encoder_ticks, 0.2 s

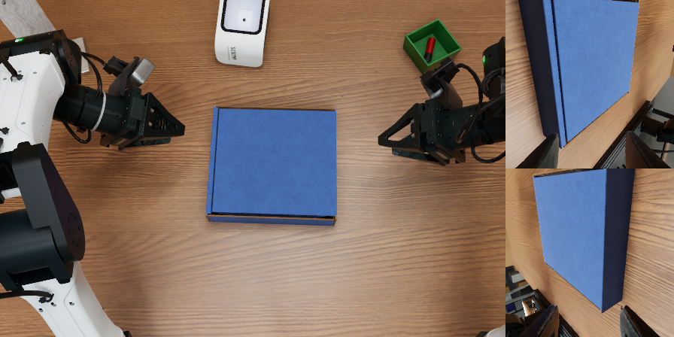R joints -4 105 71 -57 -52 -1, 335 -145 130, 5 78 -63, -4 -62 -78, 39. L joints 11 120 93 -81 49 25, 358 190 138, -6 -79 -61, -4 -61 79, 39. Camera 35 39 905, 32 3 -95, -1 -100 -4
2000,3241,2859,1404,1461,2036,39,2170,3409,3101,1127,2610,2332,39

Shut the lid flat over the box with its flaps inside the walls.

done
